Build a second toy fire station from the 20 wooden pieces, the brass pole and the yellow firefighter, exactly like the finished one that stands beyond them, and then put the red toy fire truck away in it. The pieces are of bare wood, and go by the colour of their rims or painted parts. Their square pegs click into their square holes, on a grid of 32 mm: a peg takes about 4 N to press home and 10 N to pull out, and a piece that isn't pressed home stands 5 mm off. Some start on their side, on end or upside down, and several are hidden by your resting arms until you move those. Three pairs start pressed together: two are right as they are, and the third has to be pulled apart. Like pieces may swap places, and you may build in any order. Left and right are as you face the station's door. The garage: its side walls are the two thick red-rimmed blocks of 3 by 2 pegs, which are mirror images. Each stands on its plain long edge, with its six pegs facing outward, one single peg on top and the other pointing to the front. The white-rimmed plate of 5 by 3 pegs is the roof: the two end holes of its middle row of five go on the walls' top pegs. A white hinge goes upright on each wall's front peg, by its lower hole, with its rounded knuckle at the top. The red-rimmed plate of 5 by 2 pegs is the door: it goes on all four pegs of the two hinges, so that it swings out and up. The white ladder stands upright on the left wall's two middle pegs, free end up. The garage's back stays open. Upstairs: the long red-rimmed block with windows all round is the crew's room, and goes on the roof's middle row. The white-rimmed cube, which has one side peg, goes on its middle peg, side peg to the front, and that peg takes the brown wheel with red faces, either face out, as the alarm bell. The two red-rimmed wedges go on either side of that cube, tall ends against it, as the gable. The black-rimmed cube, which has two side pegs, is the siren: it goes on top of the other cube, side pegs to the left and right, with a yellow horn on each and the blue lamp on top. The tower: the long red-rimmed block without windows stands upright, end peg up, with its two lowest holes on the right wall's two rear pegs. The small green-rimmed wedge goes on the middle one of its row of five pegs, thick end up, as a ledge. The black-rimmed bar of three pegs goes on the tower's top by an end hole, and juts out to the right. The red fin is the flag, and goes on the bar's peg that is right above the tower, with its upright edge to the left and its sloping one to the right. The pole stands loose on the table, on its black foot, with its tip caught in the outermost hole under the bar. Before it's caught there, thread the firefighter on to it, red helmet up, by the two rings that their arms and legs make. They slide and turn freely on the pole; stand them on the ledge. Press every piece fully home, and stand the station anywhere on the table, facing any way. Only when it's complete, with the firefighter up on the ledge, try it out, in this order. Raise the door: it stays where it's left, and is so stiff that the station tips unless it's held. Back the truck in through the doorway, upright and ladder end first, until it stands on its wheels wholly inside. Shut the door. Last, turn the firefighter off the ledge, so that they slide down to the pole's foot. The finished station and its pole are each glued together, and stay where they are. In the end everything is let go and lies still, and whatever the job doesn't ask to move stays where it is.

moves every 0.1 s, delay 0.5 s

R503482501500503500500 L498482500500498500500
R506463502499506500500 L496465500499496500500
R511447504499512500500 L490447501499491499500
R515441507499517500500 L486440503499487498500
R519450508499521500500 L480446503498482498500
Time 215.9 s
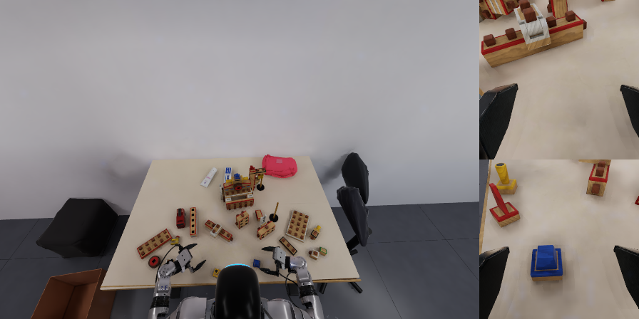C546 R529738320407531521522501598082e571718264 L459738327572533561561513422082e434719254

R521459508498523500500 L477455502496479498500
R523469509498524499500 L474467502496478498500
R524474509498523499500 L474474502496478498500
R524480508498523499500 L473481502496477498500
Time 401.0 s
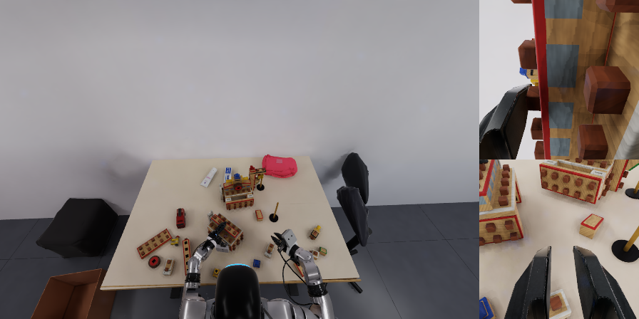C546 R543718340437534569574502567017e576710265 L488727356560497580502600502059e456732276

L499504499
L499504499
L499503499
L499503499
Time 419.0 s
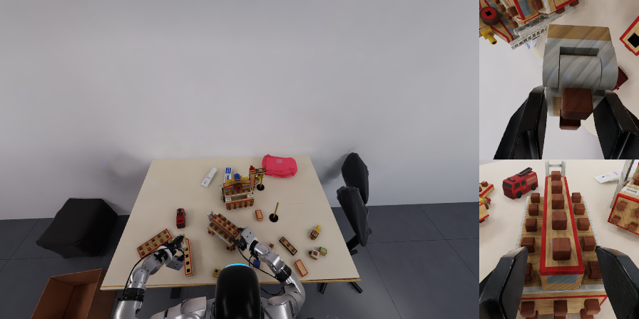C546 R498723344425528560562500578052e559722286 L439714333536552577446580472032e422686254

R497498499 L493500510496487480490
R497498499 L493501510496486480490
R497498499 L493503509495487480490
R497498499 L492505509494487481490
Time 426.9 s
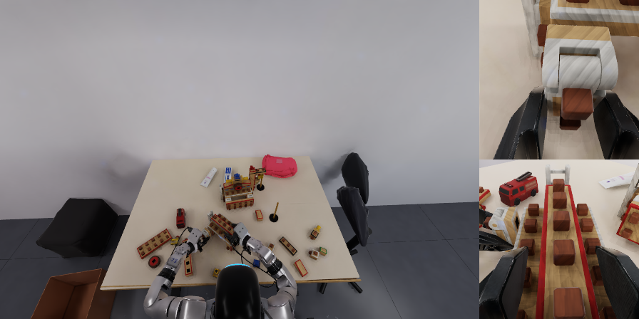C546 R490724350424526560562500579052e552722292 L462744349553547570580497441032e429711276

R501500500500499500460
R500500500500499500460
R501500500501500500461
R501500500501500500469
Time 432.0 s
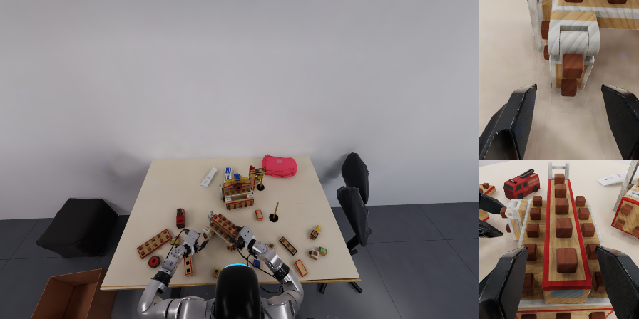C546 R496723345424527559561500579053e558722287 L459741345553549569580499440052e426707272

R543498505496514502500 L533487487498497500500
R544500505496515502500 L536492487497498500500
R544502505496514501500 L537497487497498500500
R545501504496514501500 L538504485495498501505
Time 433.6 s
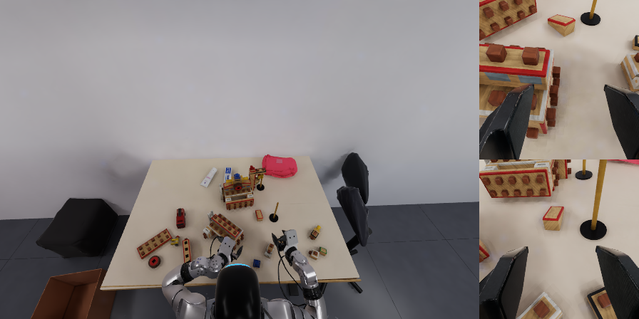C546 R551721344466535587594512531053e573716265 L503722331549546574584498446056e441715292

R536493491500511495500 L536514494500498503500
R531497492500509495500 L537517494500498503500
R527500493501508495500 L536518495500498503500
R520499496501506496500 L532520498501498503500
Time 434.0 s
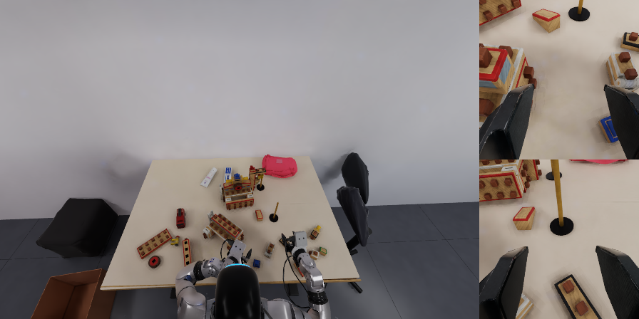C546 R562719342479537591598510519053e574714261 L513724329547549574585498447056e452720296

R512499498501504497500 L526521500501499503500
R507499499 L520520502501499503500
R506500499 L517517500e515506489
R505500498 L513512499e511506489
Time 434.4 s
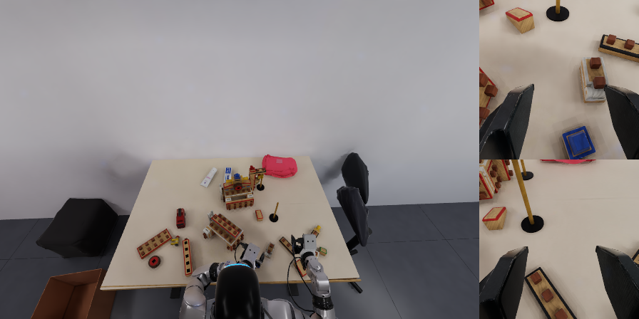C546 R573718340491538592600505508053e575713258 L526728327545550574586497449056e466723297

R505500498 L508511500
R505500498 L506509502
R505500499 L507509500
R505500499 L508509498
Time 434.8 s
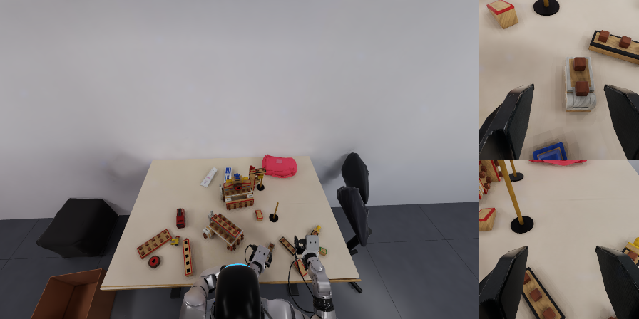C546 R575718339494537593600503505053e575713257 L534733328542550575587499451056e473723296

R504500499 L508508498
R504500499 L507508498501501500500
R504500499 L507507497
R504500499 L506504496
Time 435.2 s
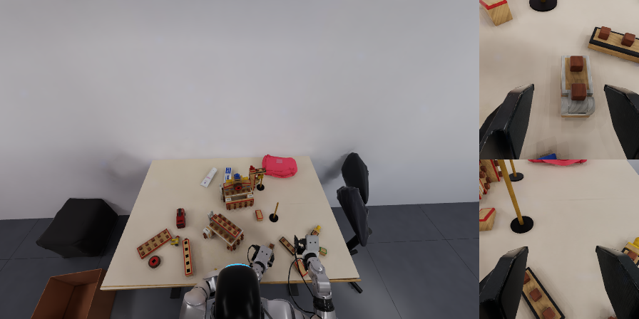C546 R576718339495537593600503505053e575713257 L537737329541551576588500452056e476725293

R504500499 L505502495
R504500499 L504501494
R503500500 L504501494
L504501494
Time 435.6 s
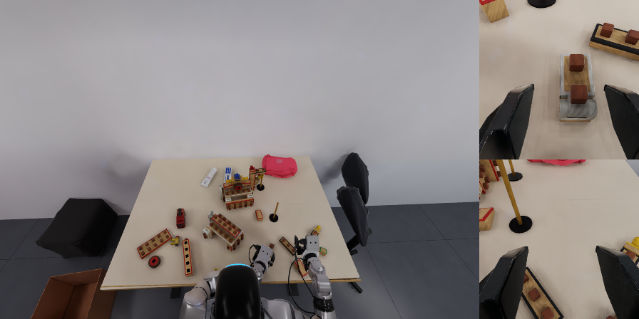C546 R576718339495537593600503504053e575713257 L538740330541550576588500453056e476725293

L504500495
L504500495
L504500495
L504500495
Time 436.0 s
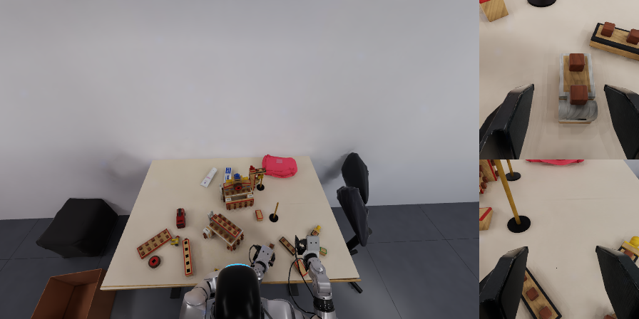C546 R576718339496537593600503504053e575713257 L539741331541550576588500453056e477725293

L504500495
L503501495
L502501497
L501501498
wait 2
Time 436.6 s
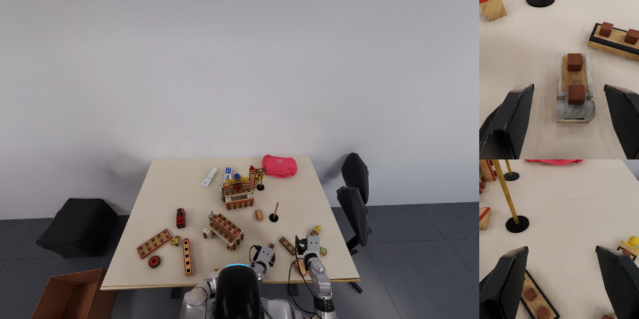C546 R577718339496537593600502503053e575712257 L539741330541550576588500453056e477725293

L504504505
L508507511
L509508515
L509508515500498499500
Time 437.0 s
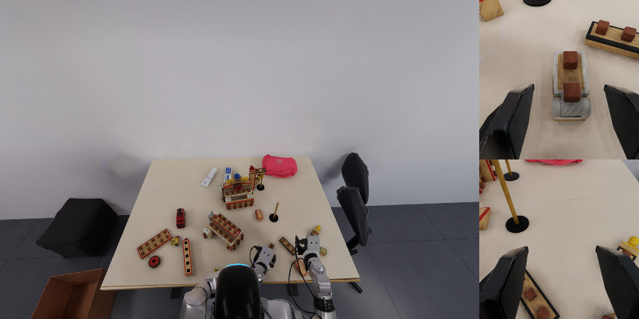C546 R577718339496537593600502503053e575712257 L540741330542550576588501452056e477725293

L506507514
L506505512
L503504510
L503502507
L502500505
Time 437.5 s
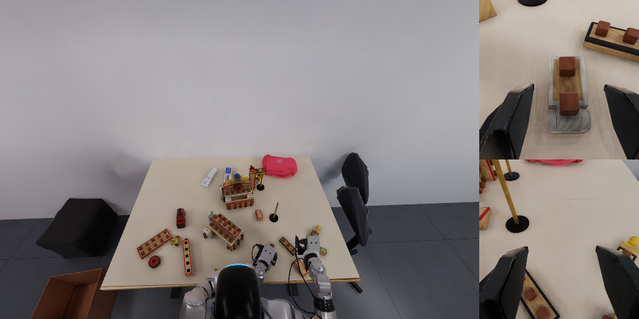C546 R577718339496537593600502503053e575712257 L542743333542550576587501451056e479724294

L502498503
L501498502500500499460
L501498501500500499460
L501498501501500499460
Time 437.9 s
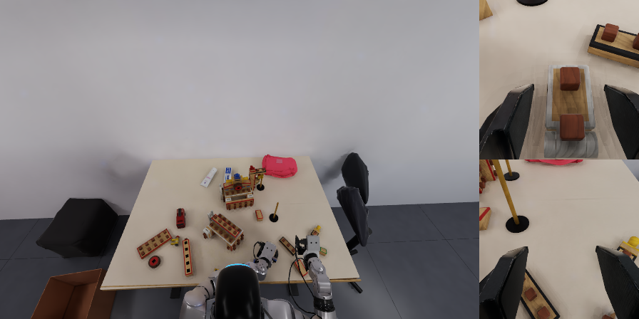C546 R577718339496537593600502503053e575712257 L544746336541551576588500453056e481723294

L501498501501500500469
L501498500501500500469
L501498500500500500469
L501495500
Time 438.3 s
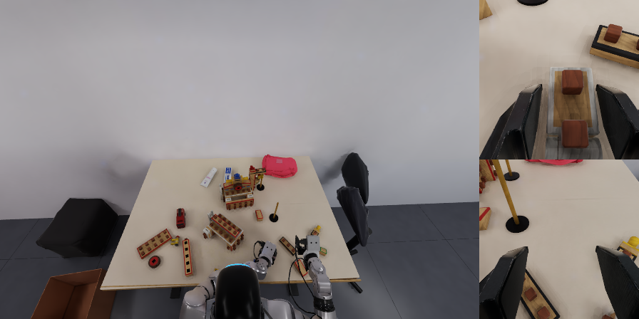C546 R577718339496537593600502503053e575712257 L544746337541551576588500453037e482722294

L501492500
L501487500
L501485500
L501482500
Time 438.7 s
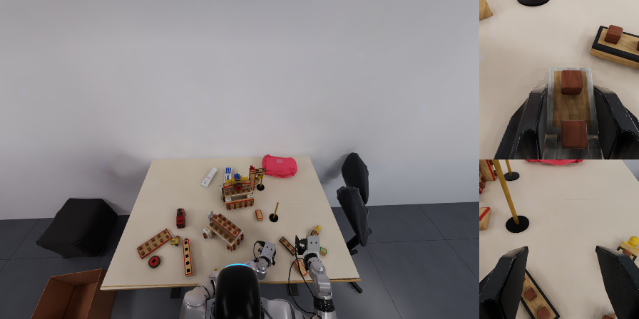C546 R577718339496537593600502503053e575712257 L544746337541550576588500453032e482722294

L501480500
L501486499
L501493499
L501497499
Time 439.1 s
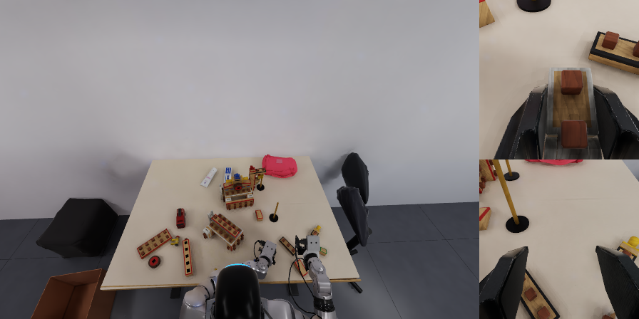C546 R577718339496537593600502503053e575712257 L544744337541550576588501453032e482722295

L501497499
L501497499
L501498499
L501498500
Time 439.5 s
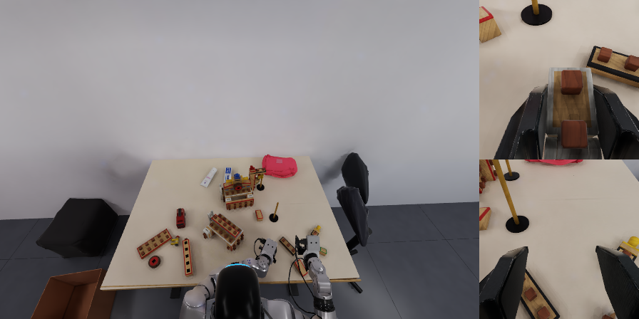C546 R577718339496537593600502503053e575712257 L544739337541550577588501453032e482721296

L501498500
L501498500
L501498500
L501498500
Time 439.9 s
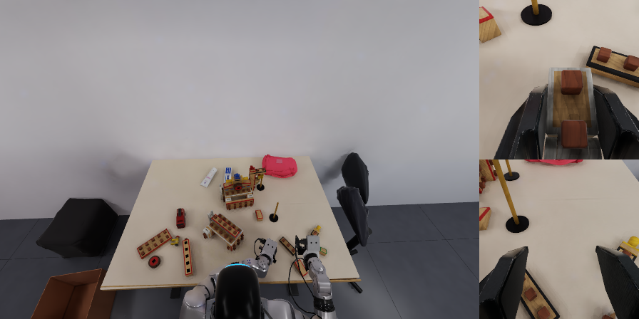C546 R577718339496537593600502503053e575712257 L544739337541550576588501453032e482721296

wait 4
L499487508503501499490
L499474516506501499490
L498471518507501499490
L496472520509502499490
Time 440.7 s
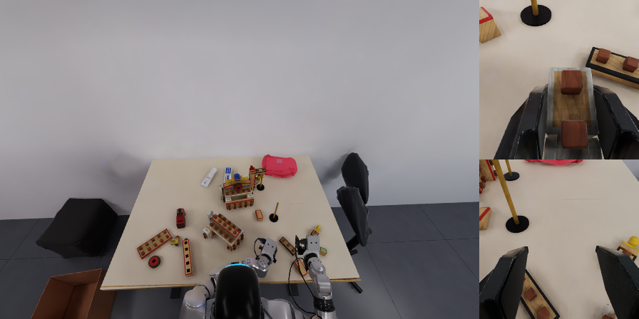C546 R577718339496537593600502503053e575712257 L544738337541550576588500453032e482720297

L494471523513503498490
L495472523514503498490
L496469521517504498490
L496465521519506498490
L495464519522507499490
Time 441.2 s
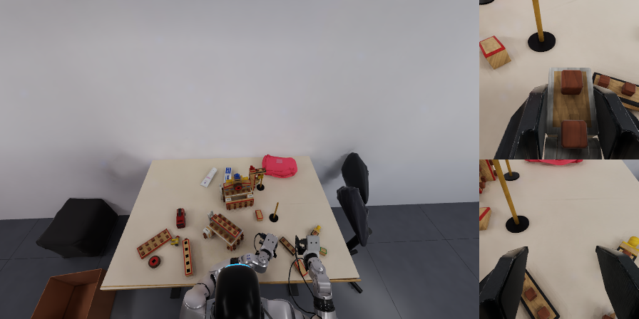C546 R577718339496537593600502503053e575712257 L544731341542545579588502452032e482717299

L496465514523508500490
L498467508523509500490
L498468506522510501490
L497471503522510502490
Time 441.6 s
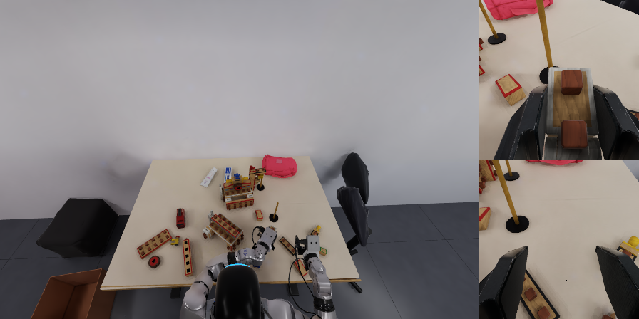C546 R577718339496537593600502503053e575712257 L543720349548529583585509447032e479713304

L498472500522510502490
L498475495522511503490
L498477493521511504490
L498480490521511505490
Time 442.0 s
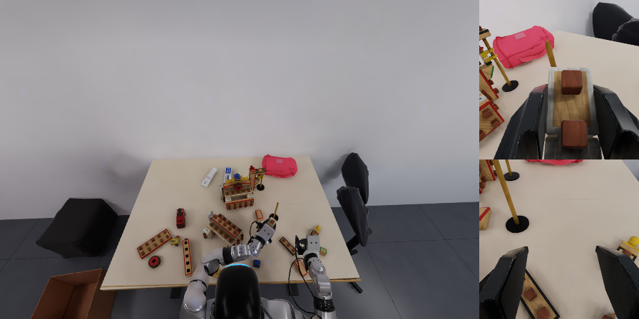C546 R577718339496537593600502503053e575712257 L542708353558508581578523442032e473709308

L499482488521512506490
L498485486521512506490
L498486485520512507490e486495500
L498490483520512508490e486495500
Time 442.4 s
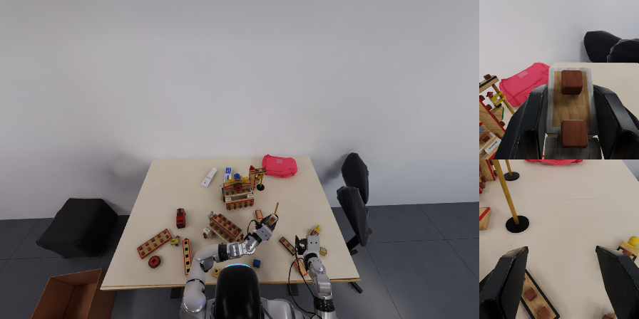C546 R577718339496537593600502503053e575712257 L542700352568491572569540440032e468706310

L496491483520511508490
L494496484520510509490
L496499481519511510490
L495502481518511511490
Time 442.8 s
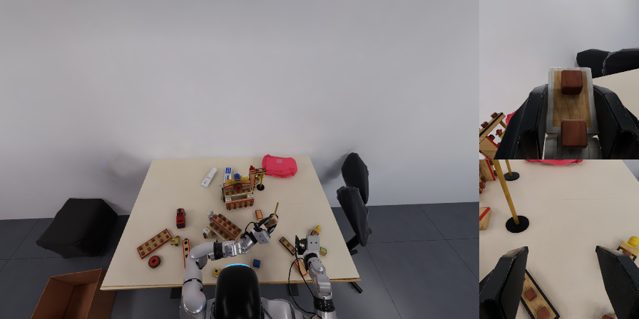C546 R577718339496537593600502503053e575712257 L542696348578483560558557441032e463703311

L493503482518511512490
L492507483518510512490
L491509484518510513490
L490513484517509513490
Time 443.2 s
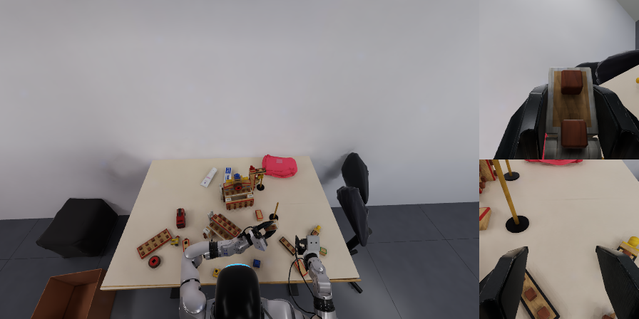C546 R577718339496537593600502503053e575712257 L542694340589481541540576449032e458700311

L488514485517509514490
L487516485517509514490
L486517487517508515490
L485519489517508515490
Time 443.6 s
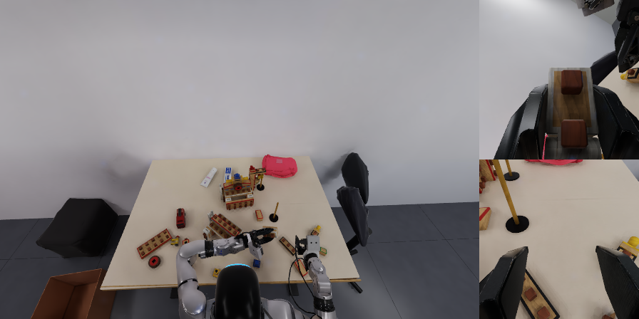C546 R577718339496537593600502503053e575712257 L540696332596488523521590461032e453696311

L483521490517508515490e488495494
L481523493516507516490e487495494
L481522494516506516490
R490500500500494500500 L479522497517505516490
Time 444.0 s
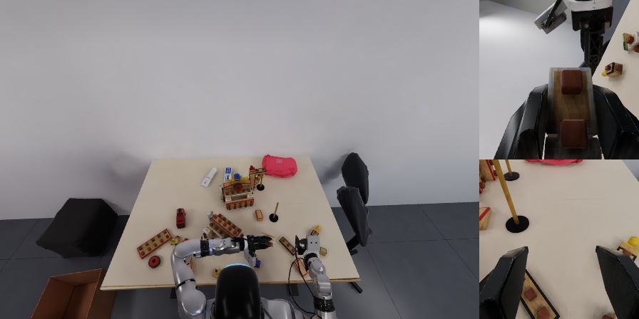C546 R577718339496537593600502503053e575712257 L537702324600502509500597477032e449693310

R481501500501489501500 L477524497517505517490
R469502499502485501500 L478523499515505516490
R462502499503484500500 L479520502513503514490
R462502499502486500500 L482517503511502512490
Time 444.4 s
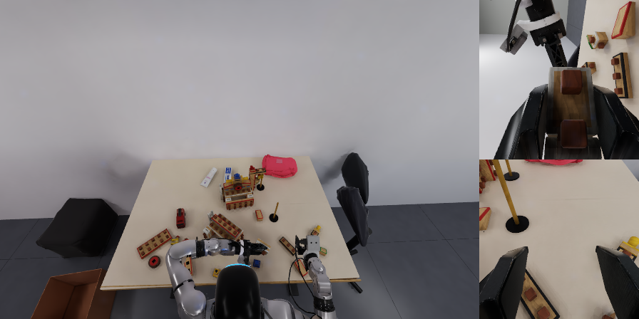C546 R577718339496537593600502503053e575712257 L532710319598520500480598496032e445690308

R460502498502486500500 L481515504511502512490
R458503498502486501500 L481515505512502512490
R457502498502486501500 L480515506511501512490
R457502497502487501500 L479515507511501512490
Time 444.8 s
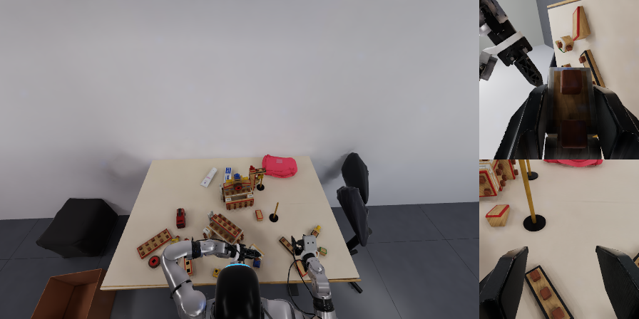C546 R570718339484536592599503516053e575712256 L525718316592539497462591516032e442687306

R457503497501487501500 L478515508511501512490
R458503497501487501500 L479515508511501512490
R457504497501486501500 L478514509512500512490
R456504496502486501500 L477514509512500512490e491500492
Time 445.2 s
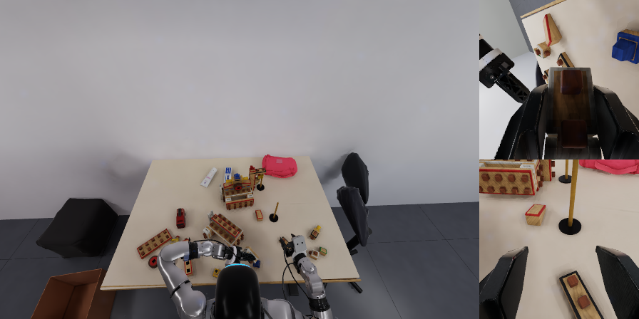C546 R556718338469533589595502532053e574713257 L519724315585552498451582529032e440685305

R457504496501487501500 L477513510512500512490
R457504497501487501500 L477512511512500512490
R456505497501486501500 L476510512512500512490
R457506497501486501500 L476511512512500512490
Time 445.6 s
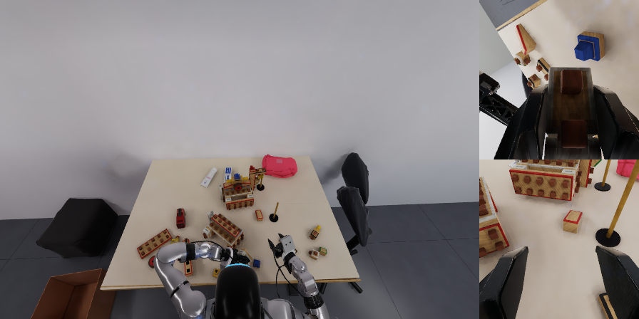C546 R543718338456531584589502546053e573715259 L513728315578562501442572538032e438683303

R457507499501486501500 L475511511512500513490
R457507501501486501500 L473511512513499513490
R462507502500488500500 L475509512511499512490
R466509504500489500500 L473510513513499514490
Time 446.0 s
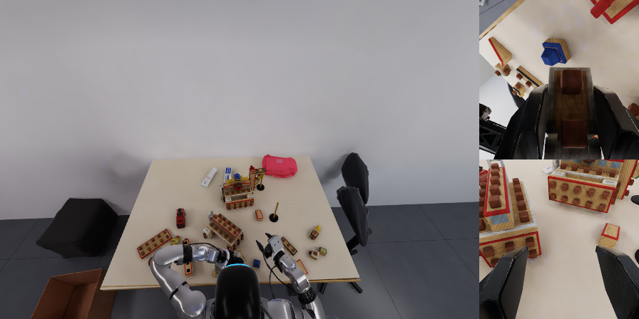C546 R527718337441528576579501561053e572717265 L506734316568573508433556549032e436683301

R471509506500491500500 L471511513513499515490
R479507506500493500500 L476508512511499511490
R488504502500496500500 L479507511510499510490
R494502500 L480507511510498510490
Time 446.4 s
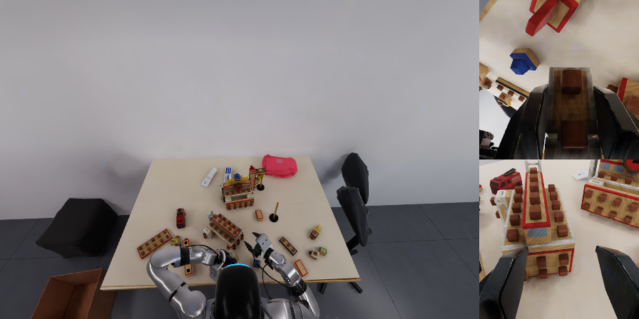C546 R513719337429525566568500573053e568720273 L498738317557581517428539557032e434682298

R496499499 L481506511509498510490
R496498499 L484505509507497508490
R496498499 L490504510506497505490
R496498499 L495504511504497504490
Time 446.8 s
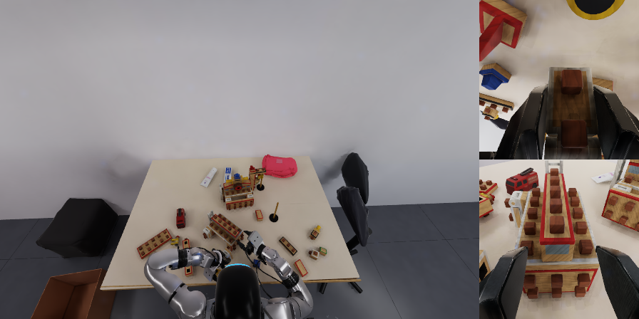C546 R505722339424526560562500579053e565721279 L491740319546585526424522562032e433681297

R496498499 L498504512504498503490
R497498499 L497504513504497503490
R496498499 L497504514504497503490
R497498499 L497503512503497502490
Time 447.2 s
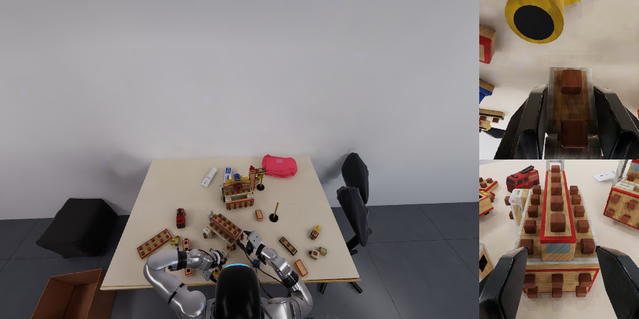C546 R504723340424526559561500579053e565721280 L486743321537587534423508564032e432681297

R498498499 L495502509502497502490
R498498499 L494501507502497501490
R498498499 L495501506501497501490
R498498499 L495500506501497501490
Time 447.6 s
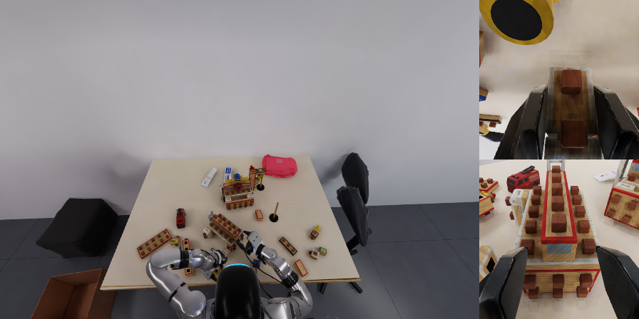C546 R504723339423526559561500579053e565721280 L487744323535587536424504564032e434683298

R498498499 L495500506501497501490
R498498499 L495500506501497501490e497504497
R498498499 L495500506e497504497
L495499507
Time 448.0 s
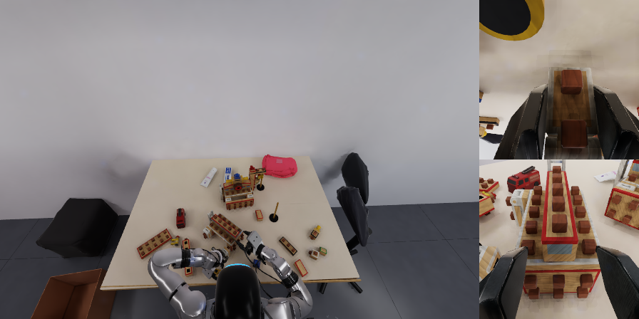C546 R504723339423526559561500579053e565721280 L488745324533587537423502564032e434683299

L496498508502498500490
L495499507502497500490
L495499507502497500490
L495499507502497500490
L495499507502497500490
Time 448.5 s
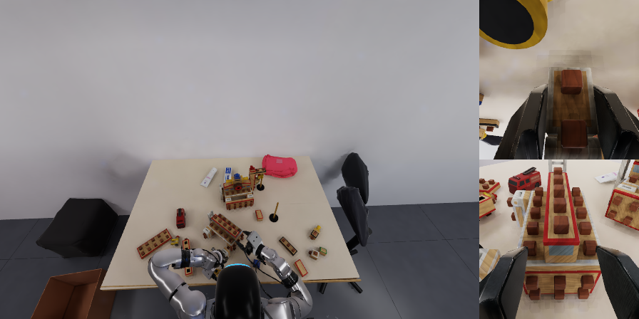C546 R504722339423526559560500580053e565721280 L487745324533587536423502564032e434684299

L495499507502497500490
R494502505 L495499508502497500490
R489504509 L495499509503498500490
R489506510 L495499510503497500490
R492507509 L495499510503497500490
R493505508 L496499509502497500490
R494504508 L496499508502497500490
R495504507 L497499507502497500490
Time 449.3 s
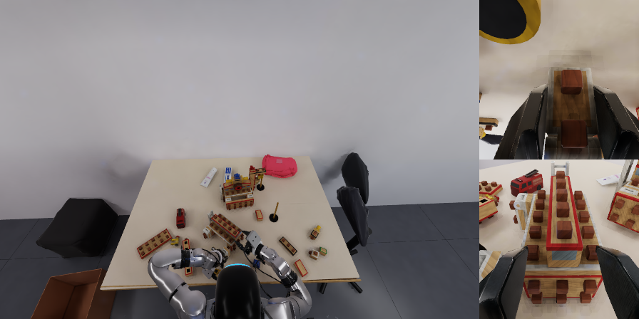C546 R503722339422525558560500580053e564721280 L487745324533587537423502564032e434684299

R497503505 L497499507502498500490
R497502504 L497499507
R496502505 L496499507
R495501505 L496499507502497501490
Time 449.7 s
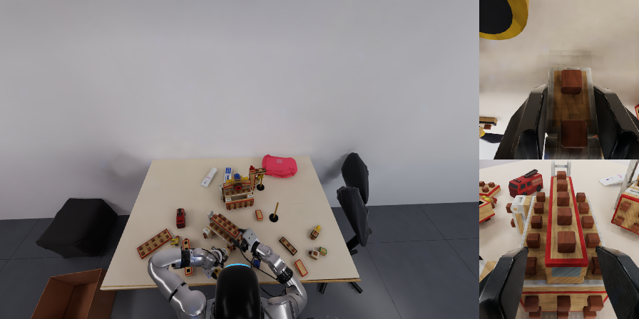C546 R499723342422525558560500580053e561722284 L487745325533586538423501564032e434684299

R497501504 L496499507502497501490
R499501502 L496499507
L496499507
L496499506
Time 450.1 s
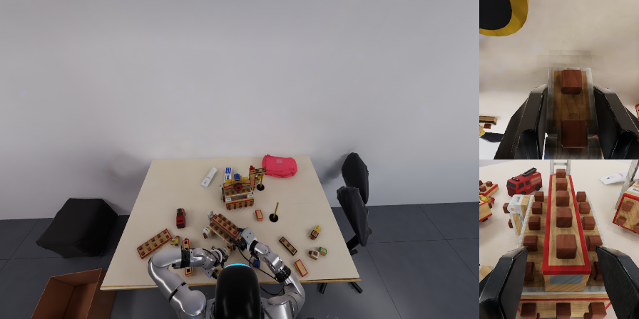C546 R497724344422526558560500580053e559723285 L487745325533586538423501564032e434684299

L496499507
L496499507
L496499506
L496499506
